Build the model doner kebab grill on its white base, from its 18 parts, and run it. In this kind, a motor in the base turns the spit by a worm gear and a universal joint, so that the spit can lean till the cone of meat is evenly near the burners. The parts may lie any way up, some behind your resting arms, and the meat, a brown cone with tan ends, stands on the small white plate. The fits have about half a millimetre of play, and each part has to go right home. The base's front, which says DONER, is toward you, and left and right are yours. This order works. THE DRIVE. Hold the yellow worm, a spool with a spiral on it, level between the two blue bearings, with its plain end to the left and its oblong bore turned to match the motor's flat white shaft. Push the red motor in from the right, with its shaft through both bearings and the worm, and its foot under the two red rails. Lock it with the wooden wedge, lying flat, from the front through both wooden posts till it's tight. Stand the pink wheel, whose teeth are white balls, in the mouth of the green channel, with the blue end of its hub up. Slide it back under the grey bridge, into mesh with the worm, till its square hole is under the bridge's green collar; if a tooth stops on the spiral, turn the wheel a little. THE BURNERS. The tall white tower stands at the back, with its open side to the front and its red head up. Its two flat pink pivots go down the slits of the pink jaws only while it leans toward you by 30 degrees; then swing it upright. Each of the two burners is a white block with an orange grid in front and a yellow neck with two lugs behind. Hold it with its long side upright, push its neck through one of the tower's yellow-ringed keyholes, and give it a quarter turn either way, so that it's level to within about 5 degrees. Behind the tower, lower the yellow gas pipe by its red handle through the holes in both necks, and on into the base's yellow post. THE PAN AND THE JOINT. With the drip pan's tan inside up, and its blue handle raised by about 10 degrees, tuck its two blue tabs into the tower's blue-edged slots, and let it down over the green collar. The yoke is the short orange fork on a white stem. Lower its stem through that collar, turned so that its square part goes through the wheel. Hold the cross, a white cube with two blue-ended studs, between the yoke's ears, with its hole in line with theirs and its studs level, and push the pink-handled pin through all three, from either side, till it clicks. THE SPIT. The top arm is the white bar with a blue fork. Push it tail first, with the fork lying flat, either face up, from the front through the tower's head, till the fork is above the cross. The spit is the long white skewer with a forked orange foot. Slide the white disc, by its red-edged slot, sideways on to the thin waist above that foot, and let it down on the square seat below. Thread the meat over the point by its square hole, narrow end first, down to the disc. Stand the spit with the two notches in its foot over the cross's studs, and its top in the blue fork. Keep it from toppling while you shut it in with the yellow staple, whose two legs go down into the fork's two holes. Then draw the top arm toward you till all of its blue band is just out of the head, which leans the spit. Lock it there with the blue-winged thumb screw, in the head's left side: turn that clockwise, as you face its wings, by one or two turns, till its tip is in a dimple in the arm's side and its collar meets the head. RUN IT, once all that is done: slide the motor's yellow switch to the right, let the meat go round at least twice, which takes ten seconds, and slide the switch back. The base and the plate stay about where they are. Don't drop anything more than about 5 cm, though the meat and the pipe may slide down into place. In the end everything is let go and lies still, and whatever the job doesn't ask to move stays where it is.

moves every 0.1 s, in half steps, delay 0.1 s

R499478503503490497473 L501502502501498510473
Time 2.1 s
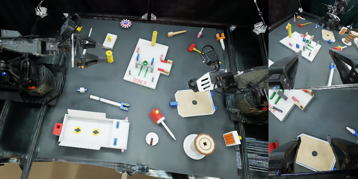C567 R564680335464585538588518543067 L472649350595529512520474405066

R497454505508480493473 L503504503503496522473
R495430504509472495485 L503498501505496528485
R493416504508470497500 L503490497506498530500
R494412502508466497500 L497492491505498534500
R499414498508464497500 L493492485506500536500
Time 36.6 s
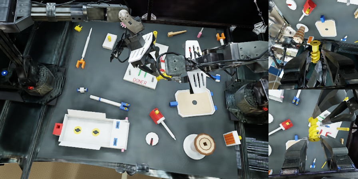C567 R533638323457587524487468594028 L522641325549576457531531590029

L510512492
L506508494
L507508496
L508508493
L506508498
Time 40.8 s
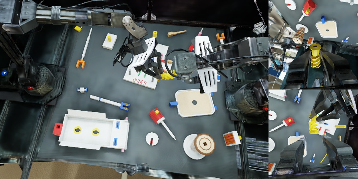C567 R537629320458587525486467593040 L524645323549576457531532590017

R506486504
R503486503
R503486503
R503486501
R503490501
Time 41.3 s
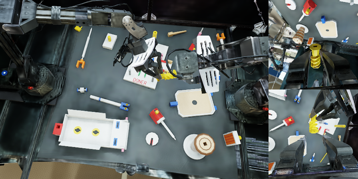C567 R538628320458587525486467593040 L524645323549576457531532590017

R501492502
hold
hold
hold
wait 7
R493514492491510499520 L497522522510504505490
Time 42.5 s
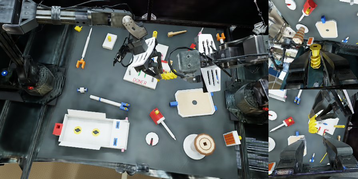C567 R538627320457587525487467593040 L524644323549576457531532590017

R487528485486518496520 L494546546519506513490
R485528488488514496511 L494544540515506514490
R485534486489514493500 L494550551516504516490
R482540485487518494500 L491554560519506519490
R483540487487518494500 L490554558521506518490
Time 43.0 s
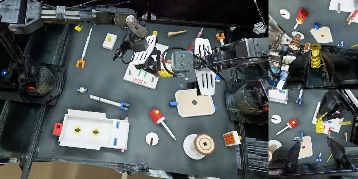C567 R536631317461589522498475597059 L523650329541583463532525591017

R484540484487518494500 L487554563520504521490
R484542482487520492500 L484554566522506522490
R484542482487520492500 L483554569522506520490
R485542482487522492500 L479554570520504523490
R485542482487522492500 L477552575520504523490
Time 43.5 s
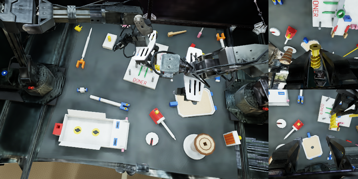C567 R533639314468593518513485598059 L520660342527593475532515593017

R486542484487522492500 L476548573520504523490
R488540483487522492500 L473548577521504525490
R488544483487524492500 L470548575521504525490
R489542485489522491500 L472548573518504523490
R488544483489524491500 L468544576519502525490
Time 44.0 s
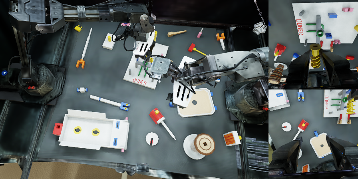C567 R531647310475596514531494595059 L515669356511599489532507594017

R488546483487526492500 L465542579520502527490
R490538484489522493500 L468534568516502524490
R492544484489524491500 L475548551512502517490
R489552480487530487500 L481566538508502512490
R490556478487534487500 L486552522505502509490
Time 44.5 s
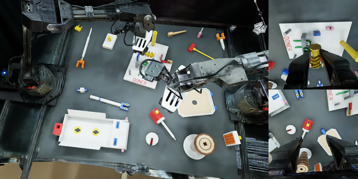C567 R529655306483598510550500587059 L511677369498600500531501595017

R491560480487536485500 L483534512503504508490
R492558477487534487500 L484520508502502506490
R493560479487536487500 L485516507502502506490
R497540486492522490500 L485516505500502506490
R496538489495520491500 L487514504500502506490
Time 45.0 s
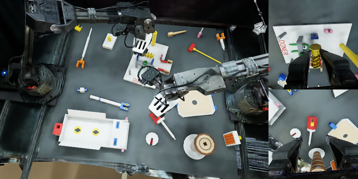C567 R527667301494600504572502569059 L511681371497600501532500595017

R499538490494522489500 L487512504500502506490
R499532490495518491500 L491508505
R501530496496510493500 L494504502
R501526497
R503528501
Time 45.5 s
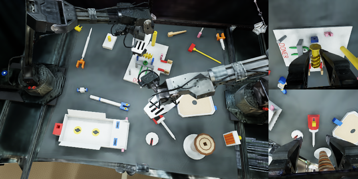C567 R526673299499600501580501560059 L509682371494600502533500594017

R506526504
R509528503501502496500
R510526505501504496500
R514528504500502494500
R512526504500500494500
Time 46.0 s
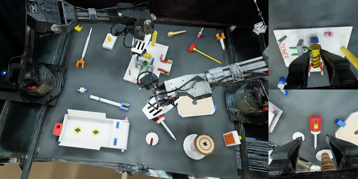C567 R525676299498600500581502558059 L509682371494600502533500594017

R512524504
R512520504
R513516506
R512514504
R513514506
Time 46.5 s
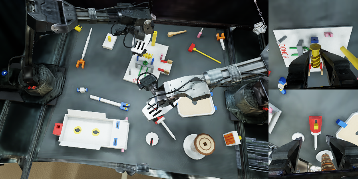C567 R525678299498600500581501558059 L509682371494600502533500594017

R508510506
R506504504
R503502501
hold
R503504501
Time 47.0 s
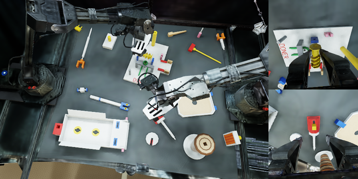C567 R526679299500600500581500558059 L509682371494600502533500594017

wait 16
R500514500
R500528500
R498538501499502498500
R500542500
R501530502
R501526502
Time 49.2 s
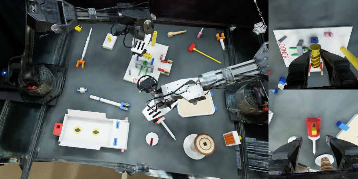C567 R526685299501600500582499558059 L509682371494600502533500594017

R500526500
R500522500
R500518500
R500518500
R501516502
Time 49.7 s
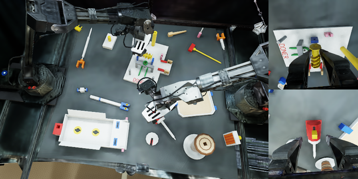C567 R526689300501600500582499558059 L509682371494600502533500594017

R501516502
R502512499
R500512500
R500514500
R500512500
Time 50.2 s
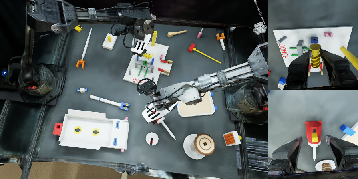C567 R526692300501600500582499558059 L509682371494600502533500594017

R502510499
R500506500
hold
R502504499
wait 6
R500500500500500500460
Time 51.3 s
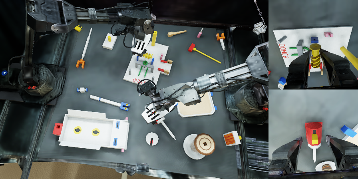C567 R526693300501600500582499558059 L509682371494600502533500594017

R500500500500500500460
R503500501500500500460
R500500500500500500465
R500500500500500500465
R500498500500500500465
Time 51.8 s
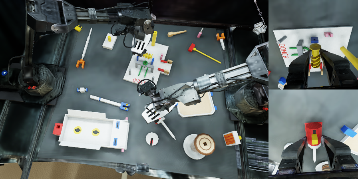C567 R527693300501600500582499558036 L509682371494600502533500594017

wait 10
R495458504499506504490
R490418508499512509490
R500414519499524509490
R508430525499534511490
R515450531499538509490
R517460532497538509490
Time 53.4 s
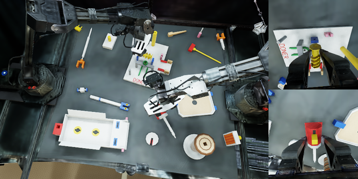C567 R529683303500600500591500542036 L509682371494600502533500594017

R519464532497540509490
R519466532497540511490
R520470529499540509490
R520470529499540509490
R525474530498540507490
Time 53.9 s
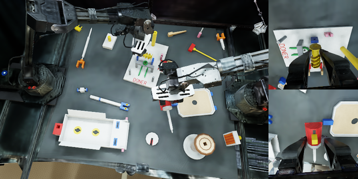C567 R534678310496600499599504510036 L509682371494600502533500594017

R523474532499540509490
R525474530499540509490
R525476530497540509490
R527476529497540509490
R527478529497540509490
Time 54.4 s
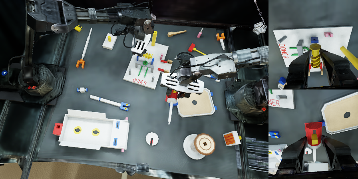C567 R540674317491600499597508477036 L509682371494600502533500594017

R526484527496540508490
R523486526496540508490
R521494531497542503490
R517498532497540503490
R514506535496540501490
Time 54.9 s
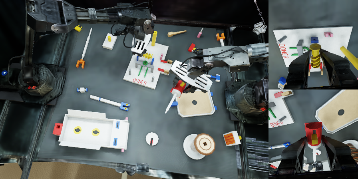C567 R546671323487599500583511446036 L509682371494600502533500594017

R510510537496540499490
R508516537497542497490
R506518538497542497490
R506524538497540497490
R509526539496540495490
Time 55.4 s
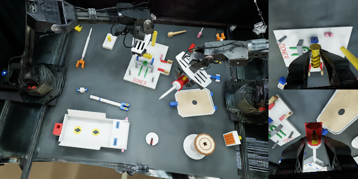C567 R548673331488599501560508421036 L509682371494600502533500594017

R511526540496542495490
R513526538496542493490
R515526537496540493490
R515528537496540495490
R515526537496540495490
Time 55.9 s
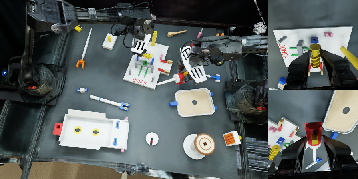C567 R551677340492600502531504405036 L509682371494600502533500594017

R516526537496540495490
R518526536496542493490
R522528535496542493490
R520530533496540493490
R519528532496540495490
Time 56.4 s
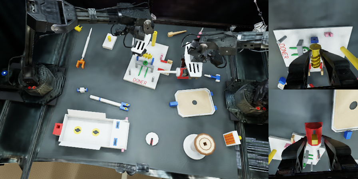C567 R555682348495600501497501400036 L509682371494600502533500594017

R519526532496538495490
R518526528496536495490
R513520519499524496490
R501520510499512496490
R491520505
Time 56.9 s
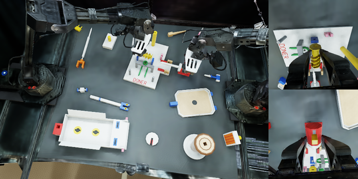C567 R558685354498600500471500404036 L509682371494600502533500594017

R487520506
R484514508499500498490
R482510508
R482508508501502502490
R484508508
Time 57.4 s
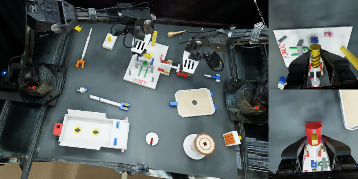C567 R557689355500600499469499405036 L509682371494600502533500594017

R482508508
R484504508
R487502506
R491500505
R491500503
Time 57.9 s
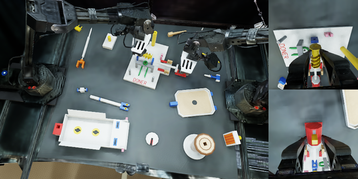C567 R556690355499600500468499405036 L509682371494600502533500594017

R491500503
R491500503
R492500503
R496500501
hold
hold
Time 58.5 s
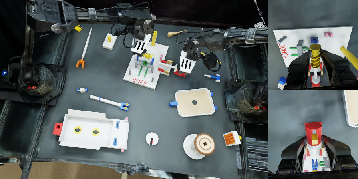C567 R555690356499600500468499405036 L509682371494600502533500594017

hold
L500504500
L500508500
L501512502499500498490
L497516499
L497514499
L494512502
L496506499
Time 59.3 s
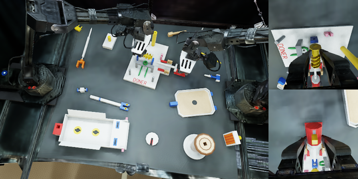C567 R555690356499600500468499405036 L510683371496600502533500594017

L494506502
L496508499
L496506499
L498504501
L496504501
L499504503
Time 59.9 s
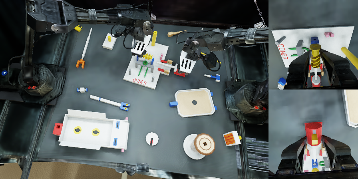C567 R555690356499600500468499405036 L509684371495600501533500594017

hold
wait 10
L502498499
L504498501
L508498497
L508498497
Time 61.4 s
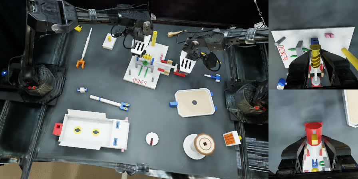C567 R555690356499600500468499405036 L509685371495600501533501594017

L506498498
L506498498
L506498498
L503498497
L503498497
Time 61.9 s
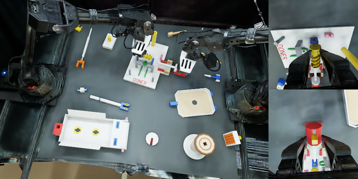C567 R555690356499600500468499405036 L510684372495600501533501594017

L503498497
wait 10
L500504500499500496490
L502504499497500492490
L497508499497500492490
L500500500500500500490
L500500500
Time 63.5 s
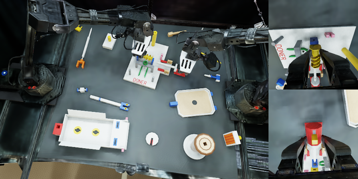C567 R555690356499600500468499405036 L510686371497600501532500595017

hold
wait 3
L502486499501502496490
L500474500
L496470506
L493466511
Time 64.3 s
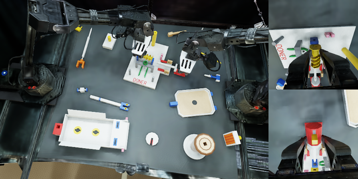C567 R555690356499600500468499405036 L510685371496600501533500595017

L494476506
L494488500500500500490
L493492498
L494494500
L494494502
